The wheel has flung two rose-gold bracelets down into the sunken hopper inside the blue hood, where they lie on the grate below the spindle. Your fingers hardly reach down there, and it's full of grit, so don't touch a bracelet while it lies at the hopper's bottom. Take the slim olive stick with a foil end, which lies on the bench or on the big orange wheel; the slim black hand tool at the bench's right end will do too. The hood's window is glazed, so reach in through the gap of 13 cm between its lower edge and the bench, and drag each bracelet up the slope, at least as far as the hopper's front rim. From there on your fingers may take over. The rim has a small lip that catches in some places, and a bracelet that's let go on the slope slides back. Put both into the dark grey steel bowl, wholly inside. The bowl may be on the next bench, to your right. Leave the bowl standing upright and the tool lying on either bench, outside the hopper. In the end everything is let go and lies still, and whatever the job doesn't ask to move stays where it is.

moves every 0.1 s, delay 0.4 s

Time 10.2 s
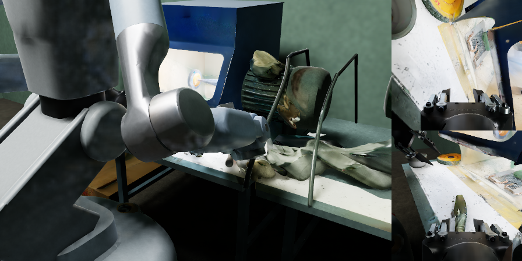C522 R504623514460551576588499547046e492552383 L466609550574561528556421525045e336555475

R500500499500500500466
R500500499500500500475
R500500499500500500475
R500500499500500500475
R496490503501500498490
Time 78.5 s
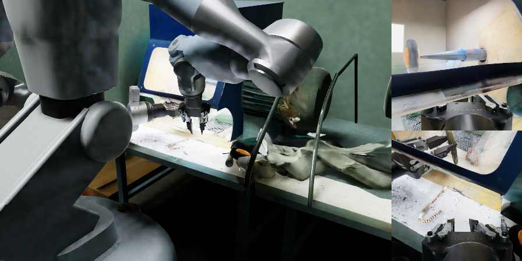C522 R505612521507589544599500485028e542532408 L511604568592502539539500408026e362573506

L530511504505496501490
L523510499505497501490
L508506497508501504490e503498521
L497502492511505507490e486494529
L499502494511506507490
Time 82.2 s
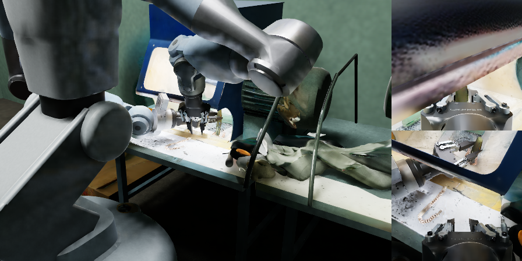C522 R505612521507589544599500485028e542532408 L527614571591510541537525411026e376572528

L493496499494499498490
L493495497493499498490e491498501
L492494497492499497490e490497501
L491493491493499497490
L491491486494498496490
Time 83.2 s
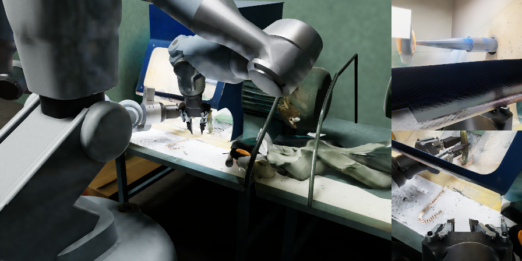C522 R505612521507589544599500485028e542532408 L518608571589510544544494410026e366571525

L491493485501504495490
L494496485501503497490
L496497487502503499490
L498496488503504500490
L499496487504504501490
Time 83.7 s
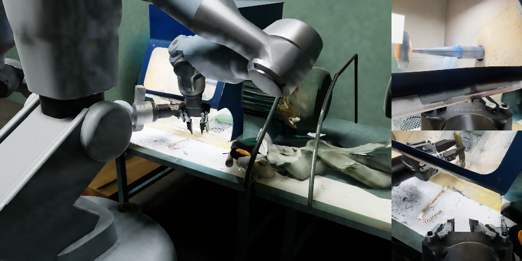C522 R505612521507589544599500485028e542532408 L513604564593504538538493408026e360569524

L499496487506503501490e496500496
L499497487507503500490
L498500488507503500490
L498501489507503500490
L497503489507503500490
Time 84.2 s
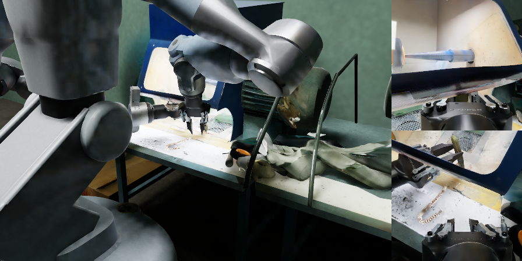C522 R505612521507589544599500485028e542532408 L512602558594501533533498406026e357568524

L497504488508503501490
L497505488508503502490
L497505489508503502490
L497505490507503502490
L496506491506503502490
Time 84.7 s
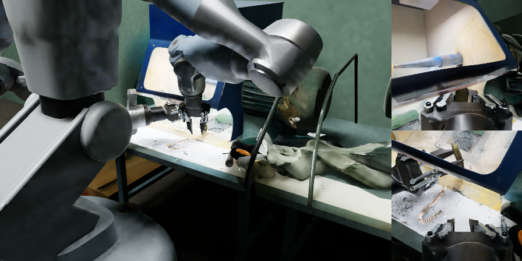C522 R505612521507589544599500485028e542532408 L511601553596496528528511405026e356568524

L496506491504503503490
L495506492502502503490
L493504490501502503490
L490503489500502502490
L487502484502504502490
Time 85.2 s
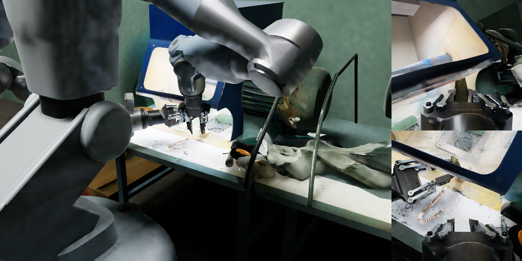C522 R505612521507589544599500485028e542532408 L509603548597497523523524406026e354567525

L484502479504505502490
L485502476504506503490
L487502475503507503490
L491500475499508502490e489494498
L494499476496508502490e491496497
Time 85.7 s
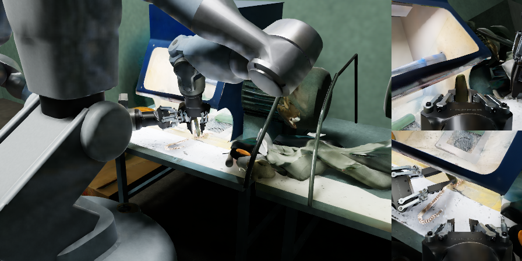C522 R505612521507589544599500485028e542532408 L505604543598500518518528406026e350564525

L496498482496505501490
L497497487497504500490
L499492494500502498490
L500487500503500497490
L489482505503496496490
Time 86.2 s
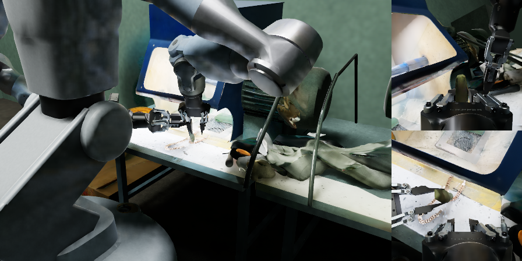C522 R505612521507589544599500485028e542532408 L500605532600503506505528404026e344561526

L476480508502494495490
L468490509502494497490
L470497510502494499490
L478500508501496500490
L484499505497499501490
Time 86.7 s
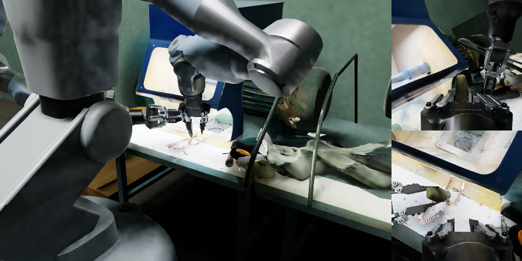C522 R505612521507589544599500485028e542532408 L496599532600498508508529405026e341559525

L486499507494500501490
L487498506494500500490
L489498504496500500490
L491498502
L493498502498500500490
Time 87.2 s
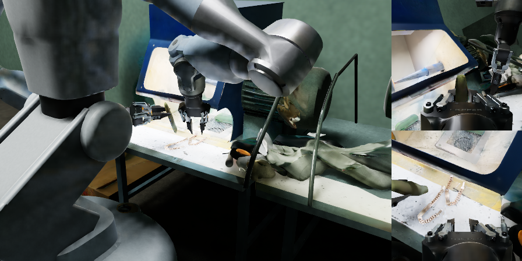C522 R505612521507589544599500485028e542532408 L484598537599498515515528405026e332553524

L493498502
L493498501498500500490
L494499502497500500490e494496496
L495498501e495497496
L497498501
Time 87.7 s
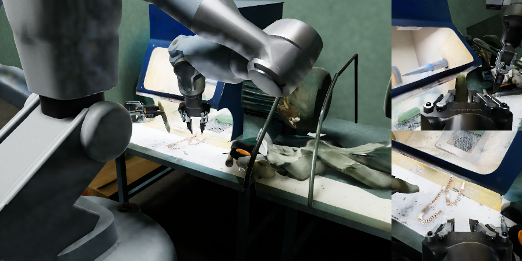C522 R505612521507589544599500485028e542532408 L479598539599499516516522404026e329549526

L499498499
hold
hold
hold
hold
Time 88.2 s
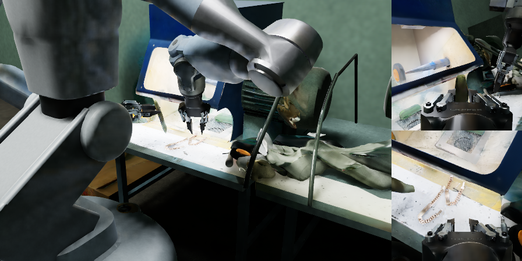C522 R505612521507589544599500485028e542532408 L476598540599500516516520403026e327548526

hold
L500507513495498497490
L499515526491497494490
L499518525494497496490
L498516512
L497512501
L488511499499500503490e493498491
L480510498498500505490e485490491
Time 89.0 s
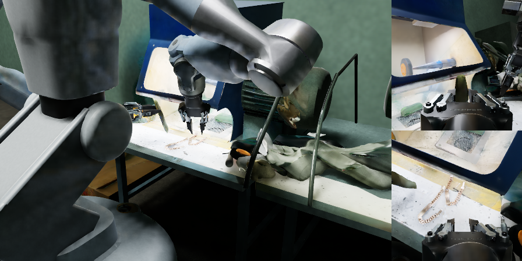C522 R505612521507589544599500485028e542532408 L476600546598495519519511402026e329550526

L475510500496499507490
L474513499496499509490
L474518498496499511490
L475521498495499512490
L478524498495499513490e487484498
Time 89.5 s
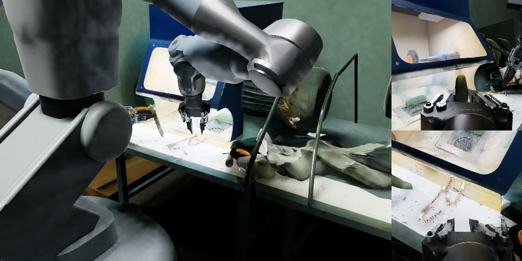C522 R505612521507589544599500485028e542532408 L471604548598498520520509402026e327548524

L481526497495498513490e489488495
L485525497495498512490
L487524497495499511490
L490521498496499510490
L492520497496499509490
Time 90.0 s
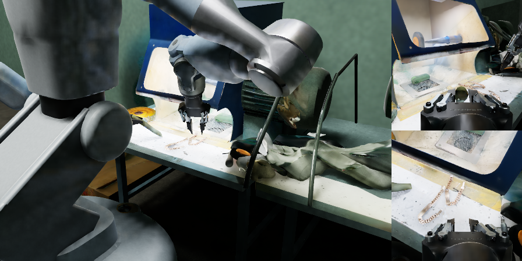C522 R505612521507589544599500485028e542532408 L460611547596517521521504402026e320539526

L495516497497499507490
L496513497498499505490
L498508498499500503490
L498505499
L499504499500500501526
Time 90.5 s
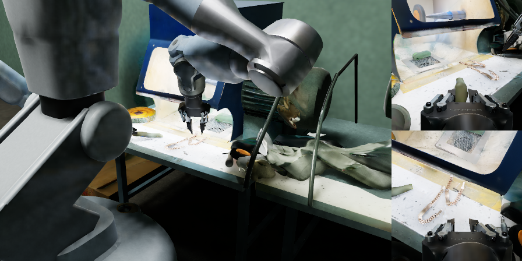C522 R505612521507589544599500485028e542532408 L455621547592534521523500403026e318536526

L498504499500500501526
L498504499500500501523
L499503499500500501507
L499502500
hold
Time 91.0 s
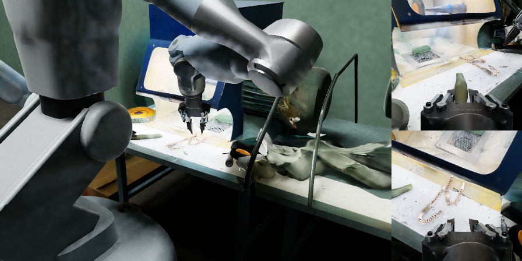C522 R505612521507589544599500485028e542532408 L454623546590537521523500403035e318536526

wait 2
L496489499
L492477498
L497473497499499503500
L503477497497498505500
L512480496496497508500e497494501
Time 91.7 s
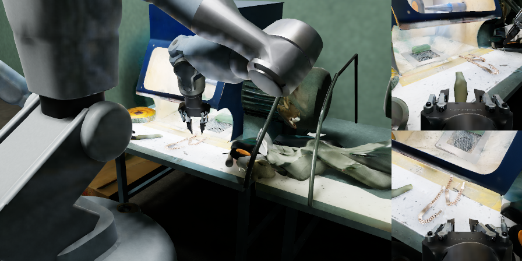C522 R505612521507589544599500485028e542532408 L454623546590538521523500403050e317535526

L517487497496496512500e502505497
L524486497496495512500
L527487497495495512500
L528489496495495512500
L528490496495494512500
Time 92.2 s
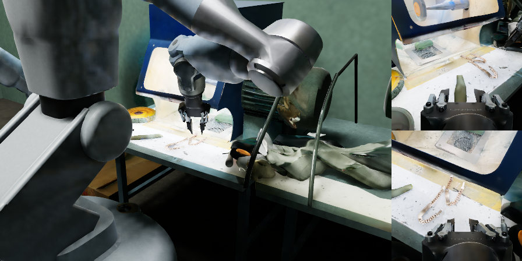C522 R505612521507589544599500485028e542532408 L453616545583550523527500404050e315529529

L528493492494492511500
L528494489494492511500
L527499486494491510491e559527548
L529499488496492510491
L527504485495492509487
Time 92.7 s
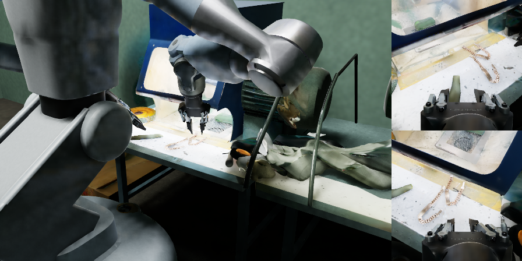C522 R505612521507589544599500485028e542532408 L463615544563573526538500407050e326545526

L523503487496493507491e552523506
L517505489496494506494e542516503
L511502495498496503500
L508502496498496503493
L507504494498496504494e523502511
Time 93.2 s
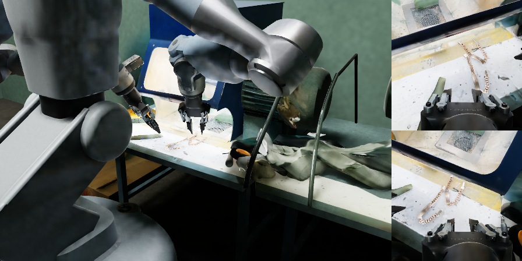C522 R505612521507589544599500485028e542532408 L474617537543587526554499416039e352562535

L509502494498497503495e524498518
L508502498499497502500
L507502496498497502500
L506503495498497503500e520496515
L507502496498497503500e531477548
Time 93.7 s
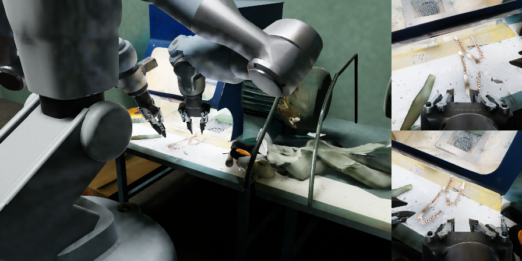C522 R505612521507589544599500485028e542532408 L479619533534591525561499420030e367566537

L506500500
L503498507
Le504493510
Le503495508
hold
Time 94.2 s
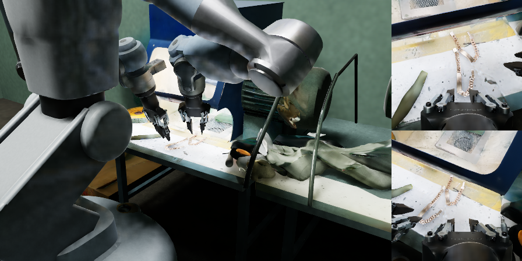C522 R505612521507589544599500485028e542532408 L482620531529593523565499424029e377563547

hold
hold
hold
L501507501
L503512503
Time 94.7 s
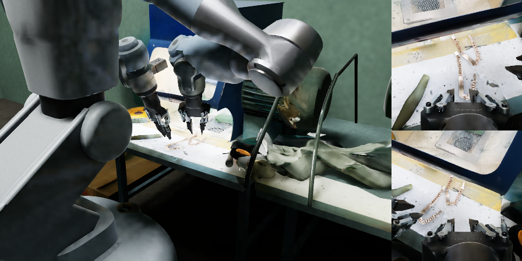C522 R505612521507589544599500485028e542532408 L482620532528593524564500424029e380560552

L503512505
L502509503e507491513
L502508502e509489515
L503506505
L502506503
L502506501
L503506501e505495506
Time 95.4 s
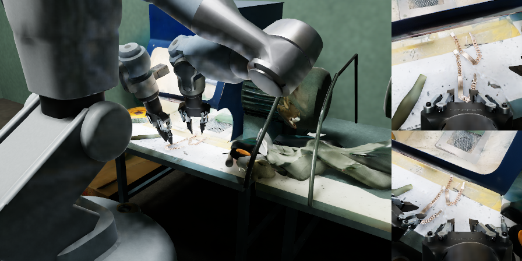C522 R505612521507589544599500485028e542532408 L484625532528593523565499424029e381558554

L503504501e506494508
L502501501501500500472
L500501500500500500472
L499501500500500500482
L500500500500500500491
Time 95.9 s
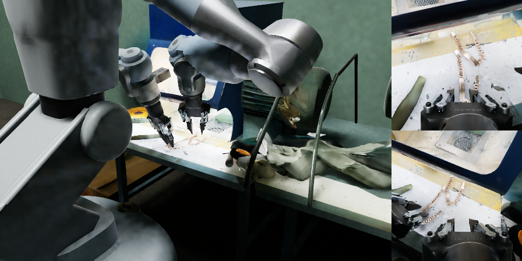C522 R505612521507589544599500485028e542532408 L485628534528593524565500424029e382556557

L499500500500500500491
L499500500500500500491
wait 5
L497486499
L493471499
Re509490506 L499475499
Re512487508 L496475503
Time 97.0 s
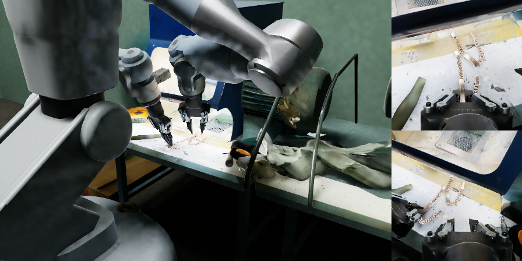C522 R505612521507589544599500485028e542532408 L485628534528593524565500424010e383555558

L488471507e495483518
L489468509e500471528
L488469511
Re512485510 L484470513
Re514483511 L482470513e489465525
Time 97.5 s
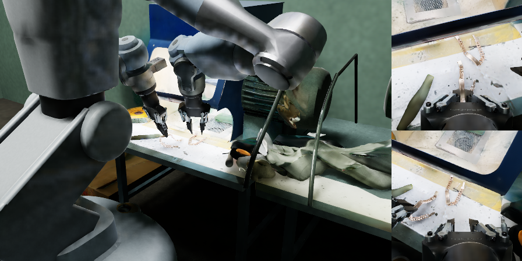C522 R505612521507589545599500485028e544529410 L480618534527593523565500424010e381552561

R502499500 L490479509e496470521
R497504507501499500500 L488483511
R493507513502498500500 L479483514
R493510515e508500521 L475481517
R493510515501498500500e510497524 L476483516e469466509
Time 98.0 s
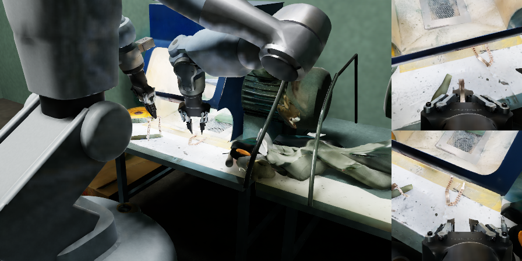C522 R505612522507589545599499485028e547527413 L472605540527593524565500424010e375537573

R496508517502497499500 L473487517e465464506
R496508516 L472489519
R496509515501498500500 L472492517
R496509515501497500500e507496522 L472493517
R497509515501498499500e509494524 L471494519
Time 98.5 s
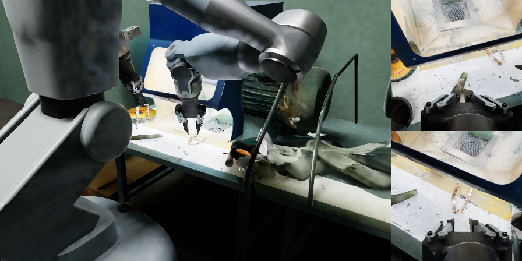C522 R502615528506588547599500488028e548529419 L460598547528593524565500424010e362524577

R500505511 L482495512
R502502503 L481495512
R504501500 L477494515
R503500499e510484510 L472494520
R503500499e511482511 L482495513
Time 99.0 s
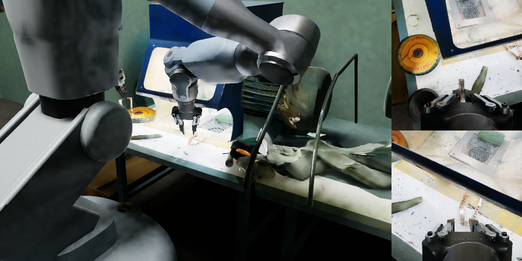C522 R498619536504587550600500492028e548532427 L445595556528593524565500424010e340510572

R505500499 L485495511
R502500499 L487495509
L486496511
Re507487508 L490496508
Re507487508 L492497507
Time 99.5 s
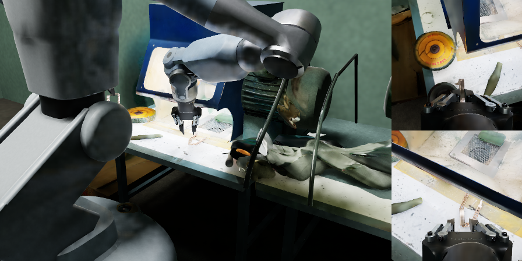C522 R498619537504587550600500492028e550529431 L434593563528593523565500424010e327500563

L494497506
L495498505
L496498505
L496498505
Re505490506 L496498505
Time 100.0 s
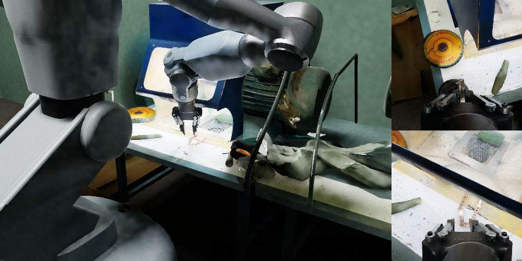C522 R499619537504587550600499492028e552527433 L427592566528593523565500424010e320494557

Re505490507 L497498505
L498498504
L500499503
L501499502
L501499502
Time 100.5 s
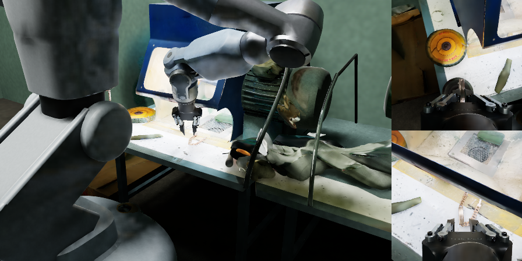C522 R499619536504587550600500492028e553525434 L425592567528593523565499424010e318491554

L501499502
L501499502
hold
hold
hold
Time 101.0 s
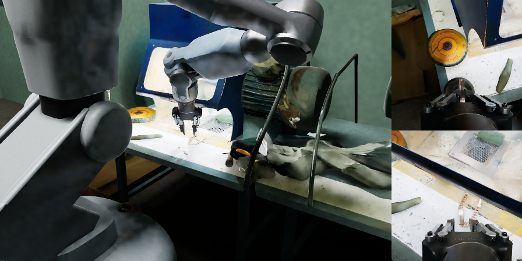C522 R499619536504587550600499492028e553524435 L424592568528593523565500424010e317491553

hold
R501508504 L500512501
R501515508 L500523502
R503518508 L497530498
R503518506 L497531498
R502515504 L498531497
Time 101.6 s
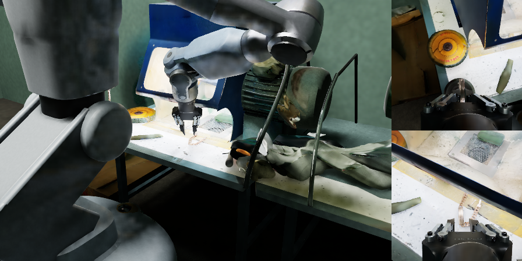C522 R498620537504587550600500492028e553525436 L425592569529593524564500424010e317491553

R502512503 L498531497
R501507501 L498519497
R501504500 L498517498
R500502499 L500518499
R500502499e503495503 L498520497
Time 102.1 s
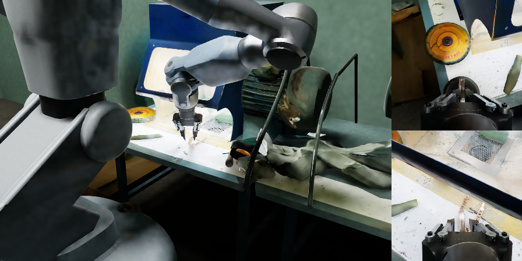C522 R499626541504587550600500492028e552528439 L425605570529593524564500423010e321496557

R501502498e503494503 L498512497
R502501500 L499510498
L500510499
L499511498
L499509498
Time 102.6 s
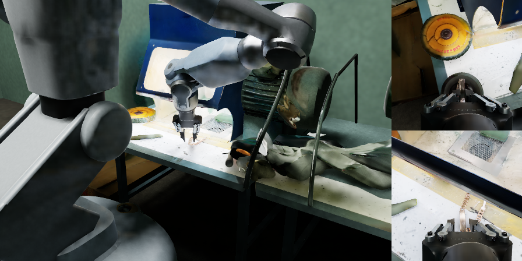C522 R499627541504587550600500492028e552528441 L424614569528593524564500423010e324499560

L500507498
L500507498
L500507498
L499507498
L499505498
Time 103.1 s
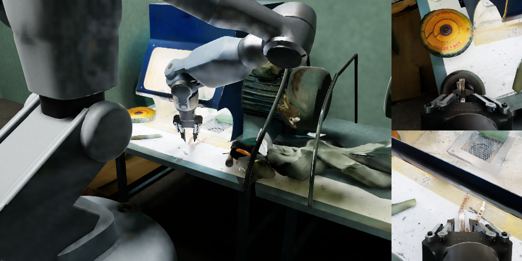C522 R499627541504587550600499492028e552527441 L424618569528593524564500424010e325501561

R500500500500500500471e502495503 L499503498500499500519
R500500500500500500471e502495503 L500501498500499500519
R501500500500499500483 L500501498500500500516
R500499500500500500490 L500501498499500500506
R501499500500500500490 L500501498
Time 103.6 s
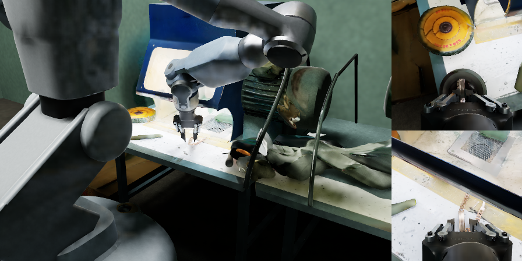C522 R499627541504587550600500492023e552527441 L424620569528593524565500424011e326502562

R499499500501500500490
hold
hold
hold
hold
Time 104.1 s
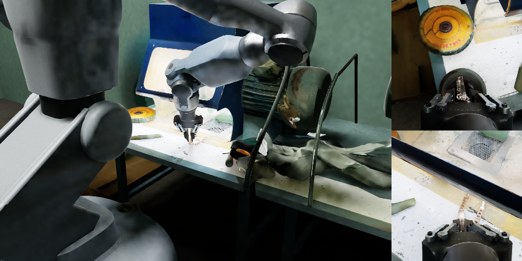C522 R499628541504587550600499492010e553526442 L424620569528593524565500424028e326503562

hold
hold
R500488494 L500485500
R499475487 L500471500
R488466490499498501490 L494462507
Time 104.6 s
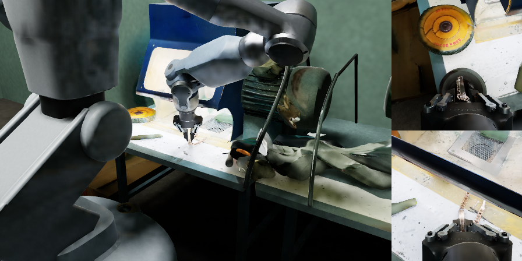C522 R499627541504586550600500492010e553526441 L424620569528593524565500424028e325502561

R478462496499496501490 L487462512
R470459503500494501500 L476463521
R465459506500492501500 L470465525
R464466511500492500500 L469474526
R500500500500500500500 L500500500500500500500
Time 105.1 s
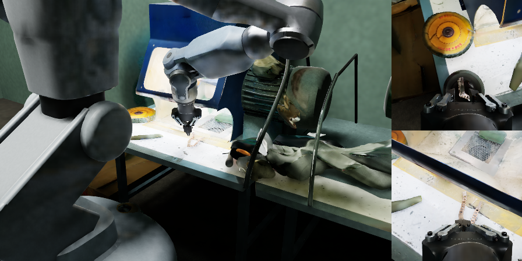C522 R497618536504587548600499493001e554522439 L421610570528593523565500424028e321496557

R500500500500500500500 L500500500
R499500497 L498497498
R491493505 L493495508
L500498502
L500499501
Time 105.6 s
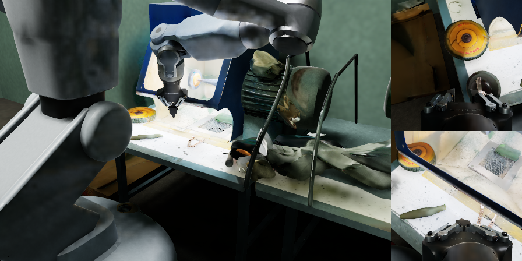C522 R487606537500588548600500501000e555521444 L412600576528593522565499424028e313485546

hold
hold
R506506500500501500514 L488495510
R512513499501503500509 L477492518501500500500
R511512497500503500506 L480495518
